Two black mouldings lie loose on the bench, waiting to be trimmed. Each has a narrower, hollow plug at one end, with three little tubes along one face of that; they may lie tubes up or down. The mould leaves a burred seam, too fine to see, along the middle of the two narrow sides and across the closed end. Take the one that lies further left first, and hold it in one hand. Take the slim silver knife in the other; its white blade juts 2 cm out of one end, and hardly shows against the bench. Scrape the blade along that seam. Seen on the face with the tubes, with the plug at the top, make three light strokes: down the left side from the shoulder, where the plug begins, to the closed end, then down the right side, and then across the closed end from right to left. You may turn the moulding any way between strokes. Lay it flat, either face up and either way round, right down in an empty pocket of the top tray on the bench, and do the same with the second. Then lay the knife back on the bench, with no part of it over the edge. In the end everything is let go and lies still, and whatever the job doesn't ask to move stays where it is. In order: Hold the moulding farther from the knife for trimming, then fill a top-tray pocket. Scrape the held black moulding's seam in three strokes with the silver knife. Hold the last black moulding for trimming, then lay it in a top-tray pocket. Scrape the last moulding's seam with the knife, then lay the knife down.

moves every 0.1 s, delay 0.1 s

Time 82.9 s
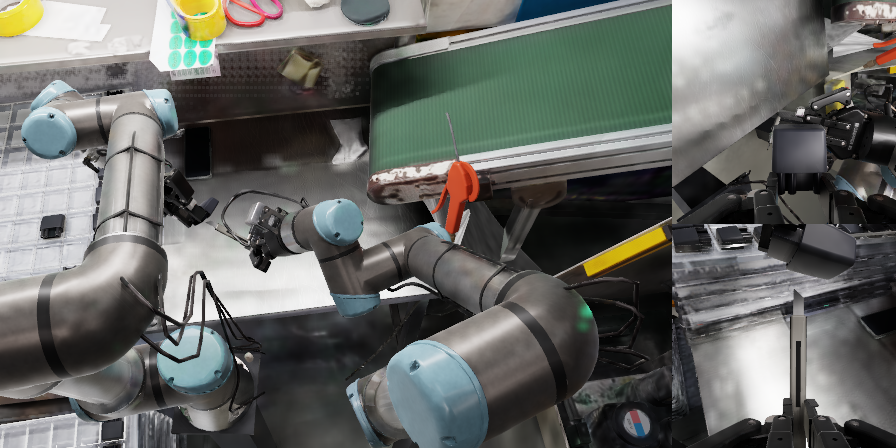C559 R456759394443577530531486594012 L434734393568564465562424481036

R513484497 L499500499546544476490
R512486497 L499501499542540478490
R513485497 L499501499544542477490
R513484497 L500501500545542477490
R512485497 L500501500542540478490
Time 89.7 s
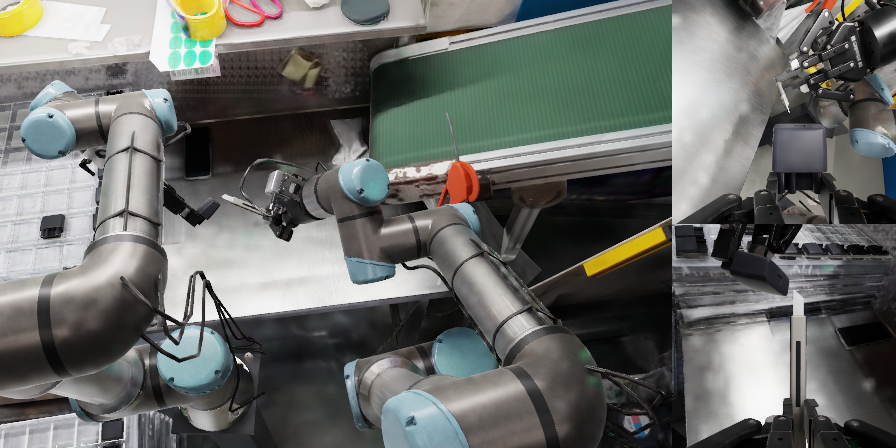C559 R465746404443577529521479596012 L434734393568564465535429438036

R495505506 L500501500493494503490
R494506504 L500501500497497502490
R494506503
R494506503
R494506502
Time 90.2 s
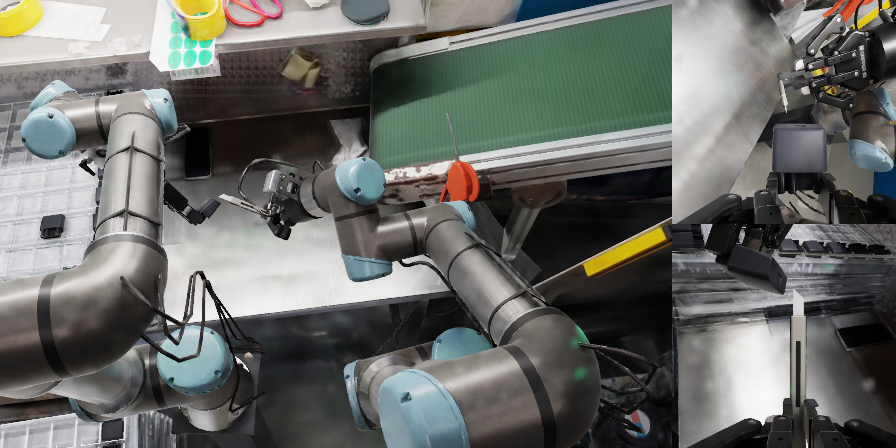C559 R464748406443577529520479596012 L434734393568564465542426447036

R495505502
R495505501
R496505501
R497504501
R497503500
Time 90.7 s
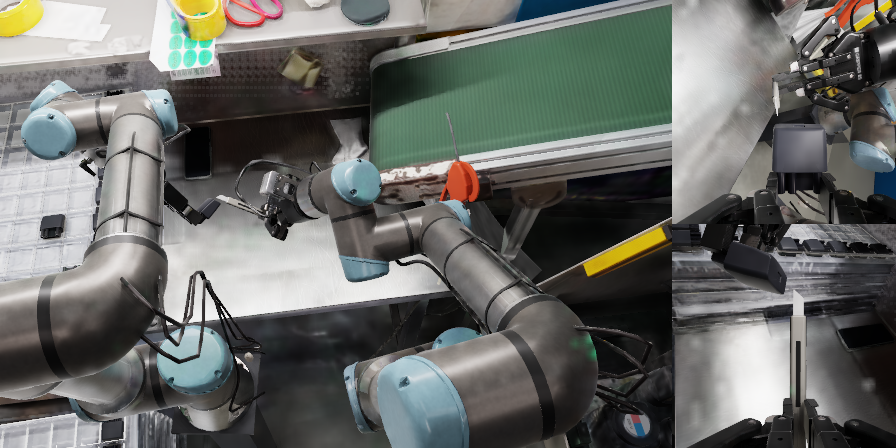C559 R462750406443577529520478596012 L434734393568565465542427447036

R498502499
R498502498
R498501498
R498501497
R498501497
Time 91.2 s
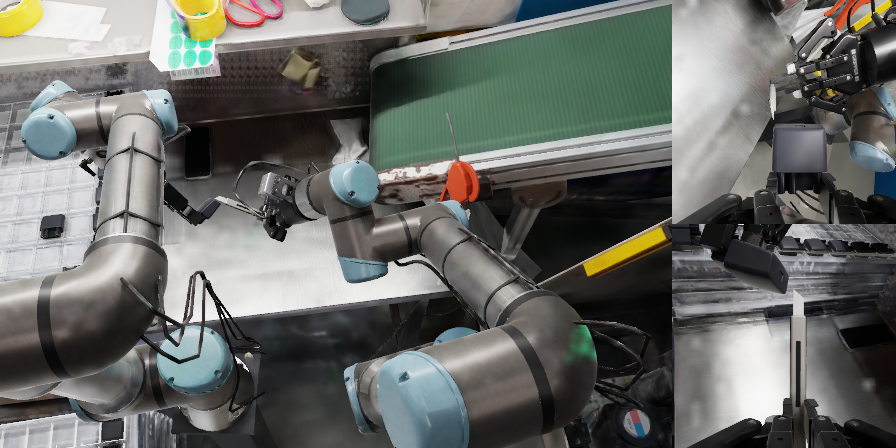C559 R461751406443577529520478596012 L434734393568565465542427447036

R498501497
R497501497
R498501498
R498500498
R498500497
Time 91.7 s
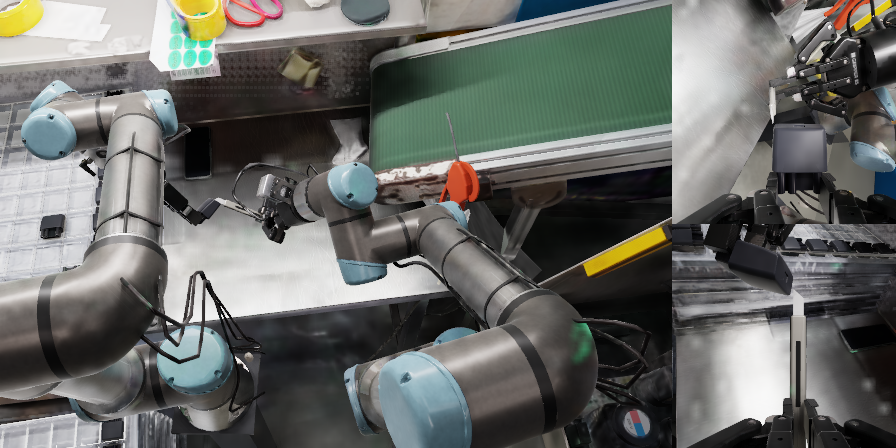C559 R461751405443577529520478596012 L434734393568565465542427447036

R498501497
R498501497
R498500498
R499500498
hold
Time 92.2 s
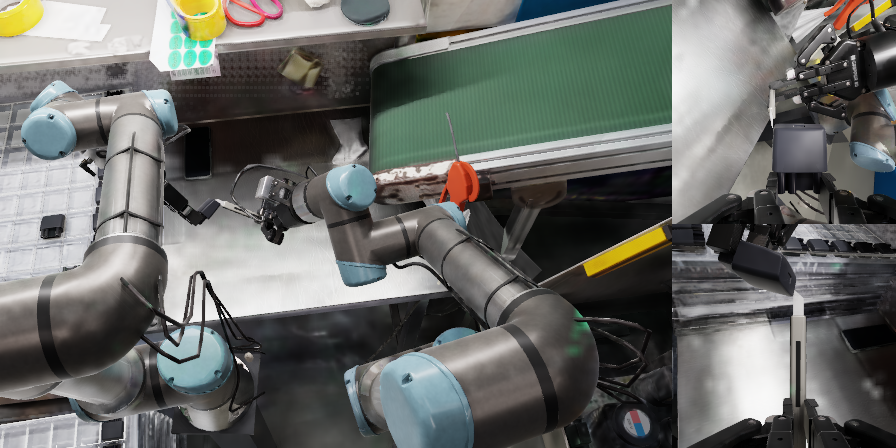C559 R460751405443577529520478596012 L434734393568565465542427447036

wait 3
R500500501
R501500502
R502499503
R502499504
R503499504
R501499503
R500499501
hold
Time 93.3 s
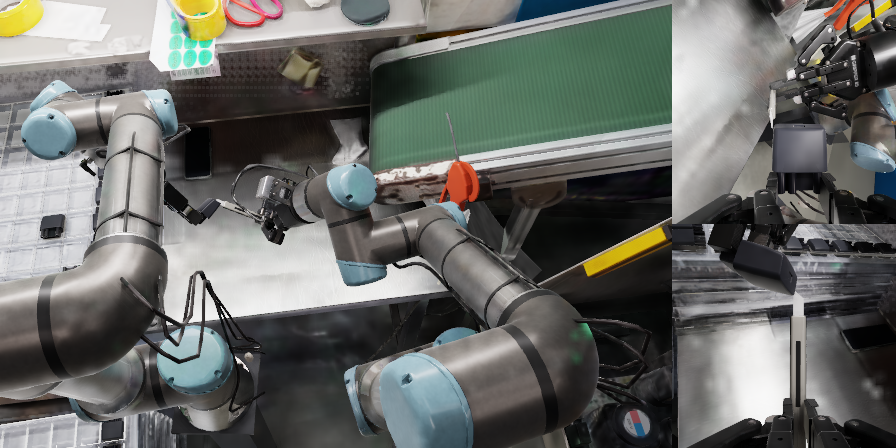C559 R461751405443577529520478596012 L434734393568565465542427447036

R499500499
R498500498
R498500498
R498501498
R499501499
R499501499
hold
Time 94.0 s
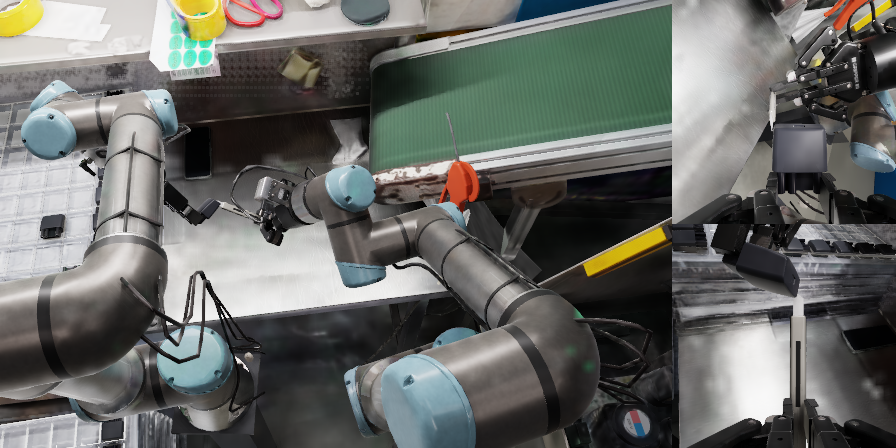C559 R460751404443577529520478596012 L434734393568565465542427447036

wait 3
R501500501
R502499502
R502499503
R503499504
R502498504
R501498502
R500498501
R499499499
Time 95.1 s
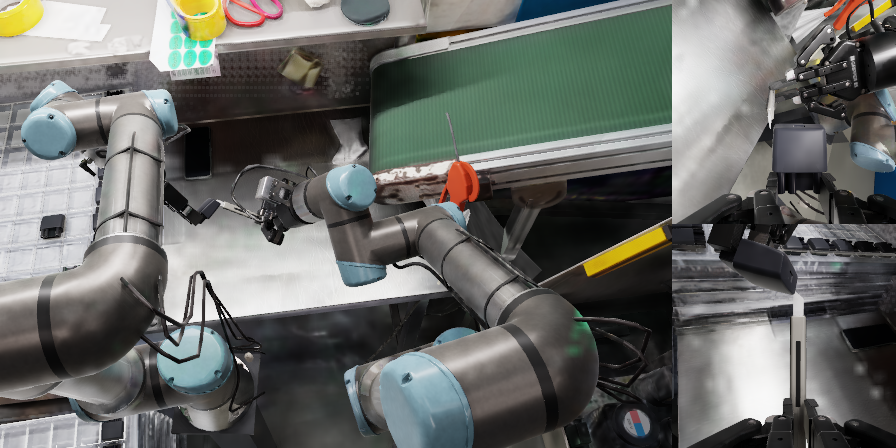C559 R460751405443577529520479596012 L434734393568565465542427447036

R498499499
R498499498
R498500497
R498500497
R498500498
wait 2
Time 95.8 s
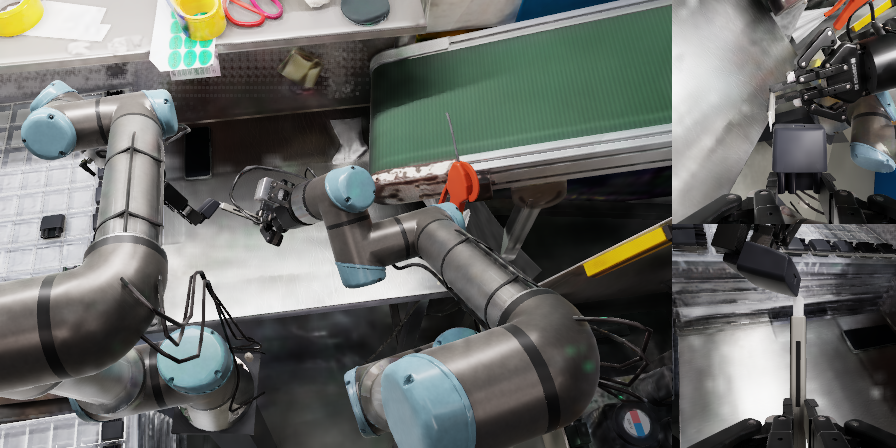C559 R460751404443577529520478596012 L434734393568565465542427447036

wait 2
R501499501
R501499502
R502499503
R502499503
R503498504
R502499502
R501499501
R499499499
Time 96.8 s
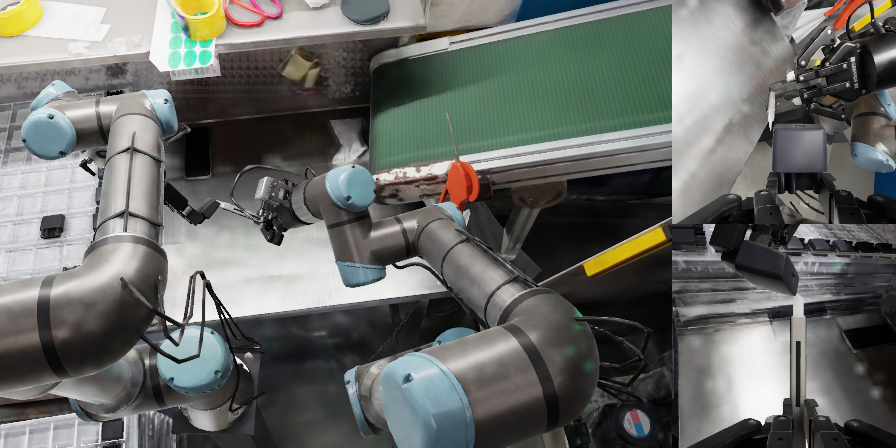C559 R460751404443577529520478596012 L434734393568565465542427447036

R499500498
R498500498
R498500497
R498501497
R499501498
R499501498
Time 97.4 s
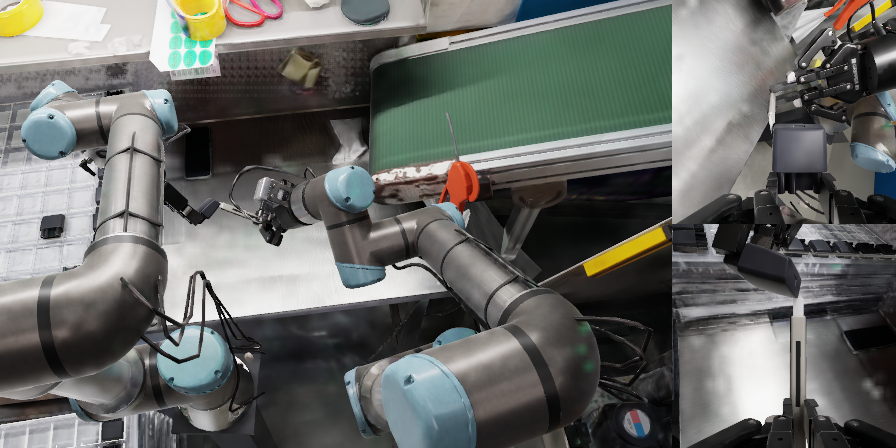C559 R460751404443577529520478596012 L434734393568565465542427447036

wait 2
R501500502
R503500504
R504500505
R504499506
R504499506
R504498507
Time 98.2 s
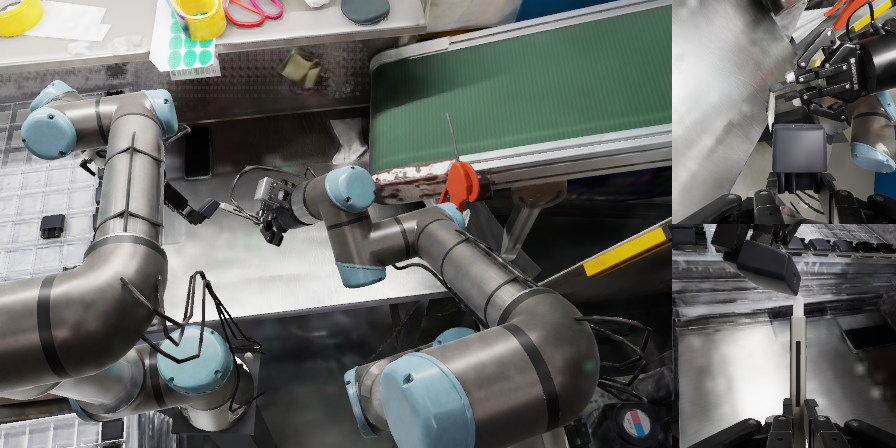C559 R460752404443577529520478596012 L434734393568565465542427447036

R504497506
R504496504
R505494502
R503494500
R502495499
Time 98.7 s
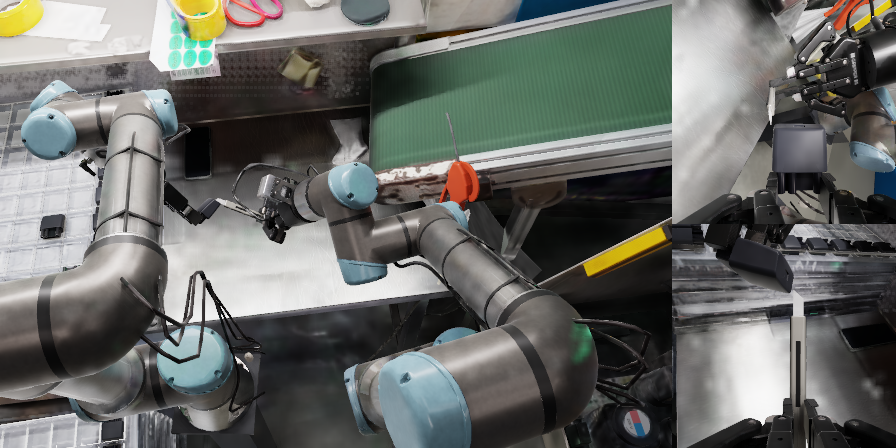C559 R461751405443577529520479596012 L434734393568565465542427447036

R500497498
R499498498
R499498498
R498499498
R498499498
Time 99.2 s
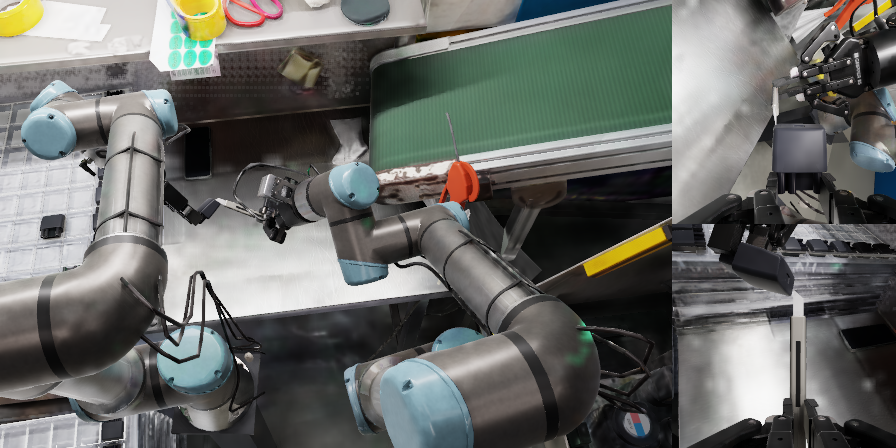C559 R461750405443577529520478596012 L434734393568565465542427447036

R498500497
R498500497
R498500497
R499500498
hold
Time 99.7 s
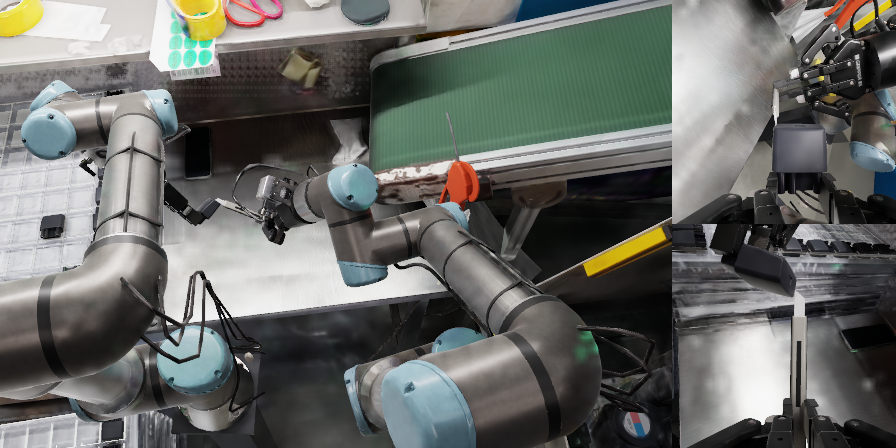C559 R461750404443577530520478595012 L434734393568565465542427447036

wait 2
R501497497
R502494496
R504491493
R506488491
R507486490
R507485489
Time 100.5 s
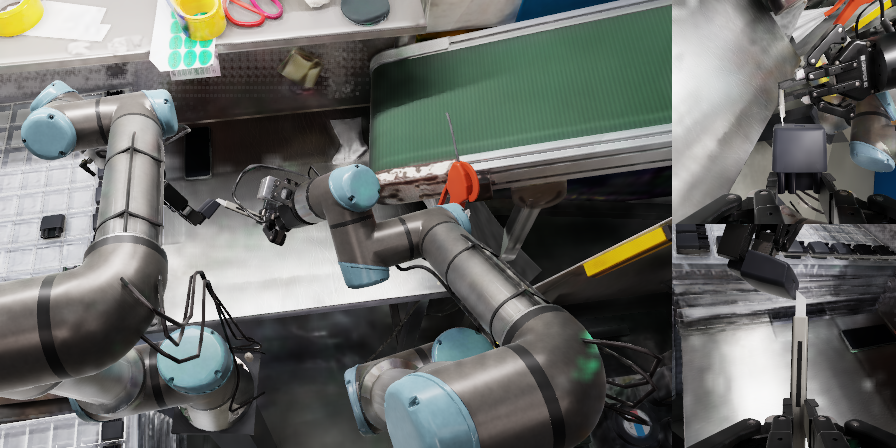C559 R462748403443577530520478595013 L434734393568565465542427447036

R507485489
R508484489
R507485491
R507486492
R509486495
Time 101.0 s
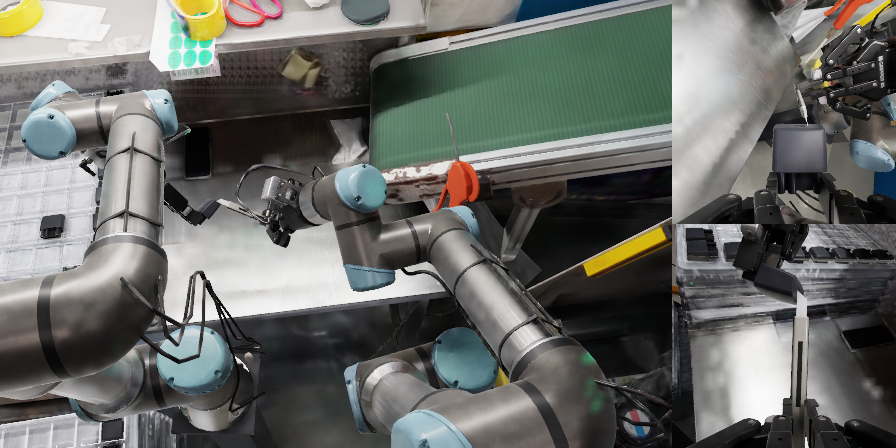C559 R464744400443577529520478595013 L434734393568565465542427447036

R510486498
R513482504
R515478511
R521467520
R526457527
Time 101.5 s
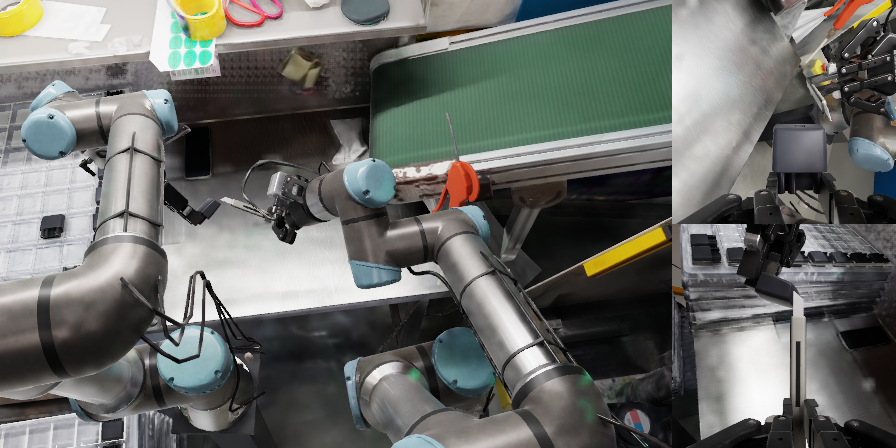C559 R467740400443577529520479596012 L434734393568565465542427447036

R522463524
R517472517
R510483510
R505491505
R503495503
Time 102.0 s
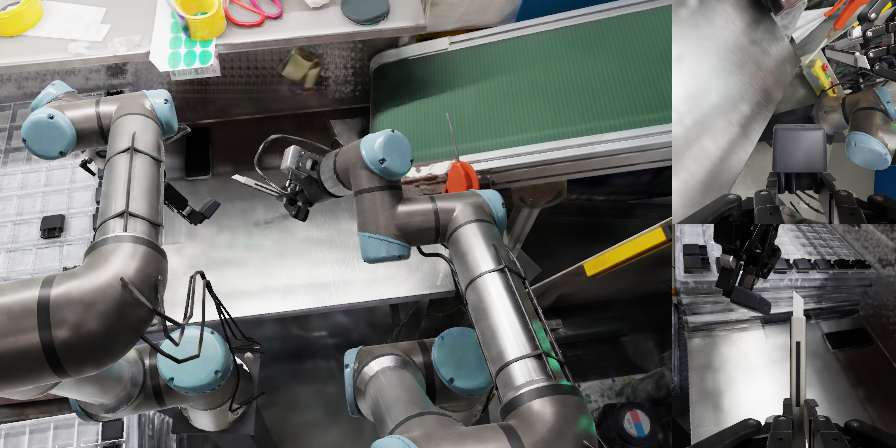C559 R473731405443577529520479596012 L434734393568565465542427447036

R501497502
R501498501
hold
hold
hold
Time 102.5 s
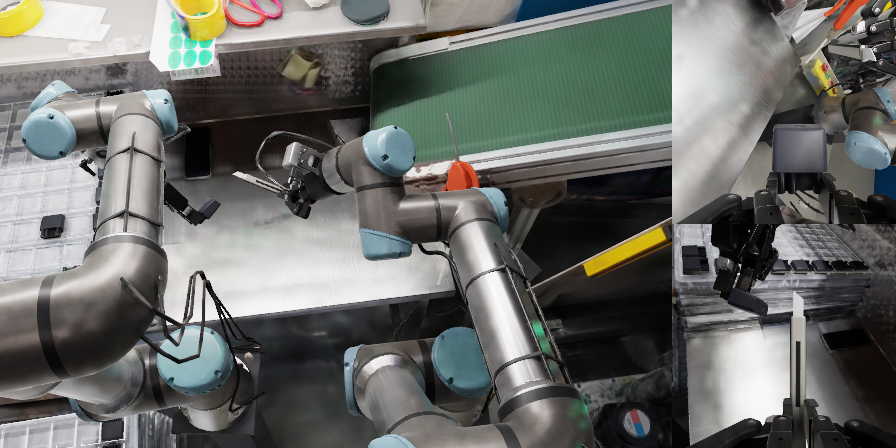C559 R474730406443577529520478596012 L434734393568565465542427447036

hold
L493503500500498502490
L472511501500494510490
L440522501501486521490
L403531500502476534490
L367535497503465546490
L386527496503469539490
L367522489503462544490
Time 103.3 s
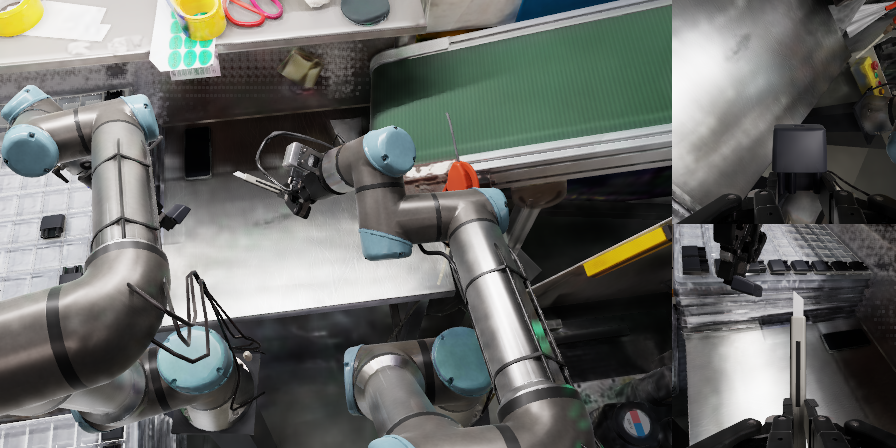C559 R474730406443577529520478596012 L414741394555580476567441455036

L356512479503455546490
L384507480502463537490
L378499471503459538490
L388492466503461535490
L406490467503466529490
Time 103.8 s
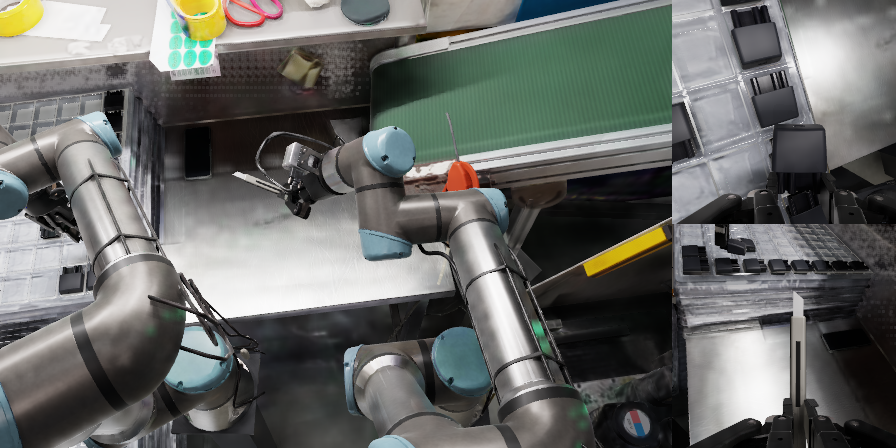C559 R474730406443577529520478596012 L376745389521598495597478488036

L433491474502475521490
L459494483501485513490
L478497490501492507490
L490499495500496504490
L495500497
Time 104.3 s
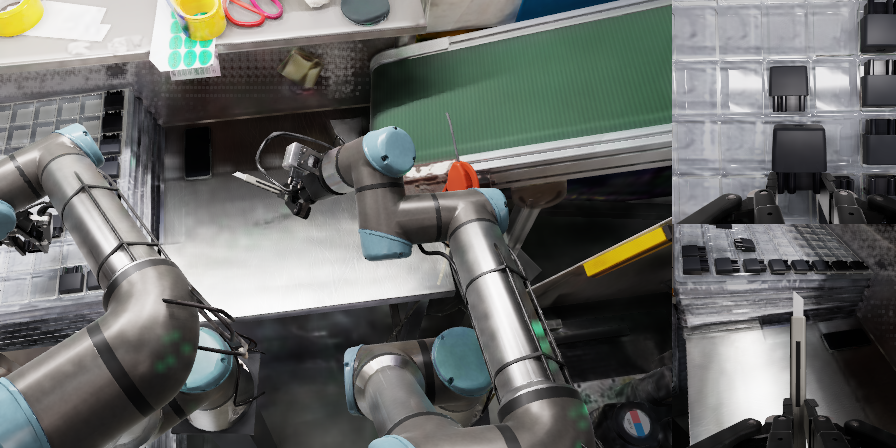C559 R474730406443577529520478596012 L357743383501600500599499511036

L498500499
hold
hold
hold
hold
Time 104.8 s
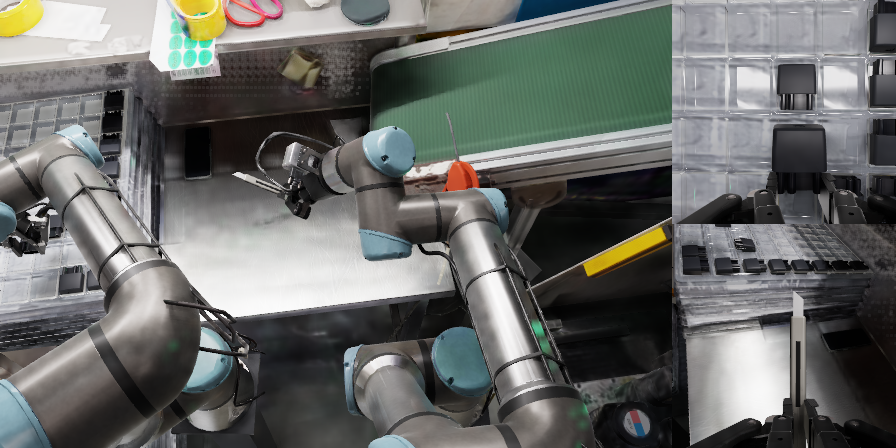C559 R474730406443577529520478596012 L356743382499600500599501513036

hold
L500515501
L500541501
L501555500
L501549500
L501535499
L501520499
L500510500
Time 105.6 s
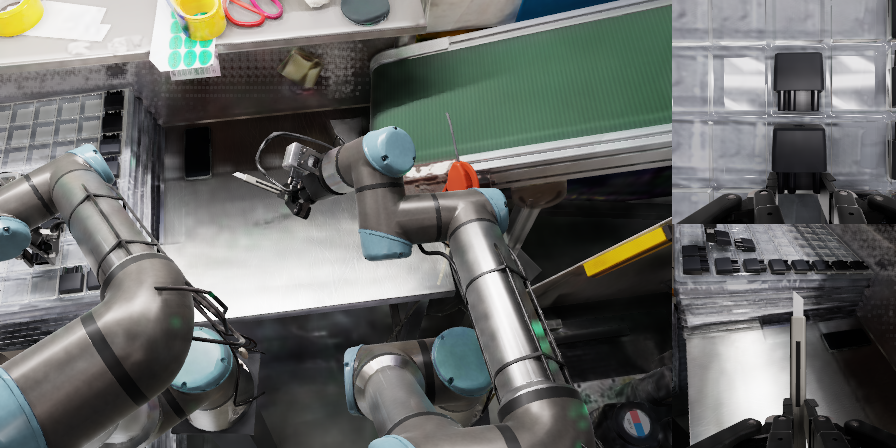C559 R474730406443577529520478596012 L356755382500600500599501513036

L500505500
L500502500
hold
hold
hold
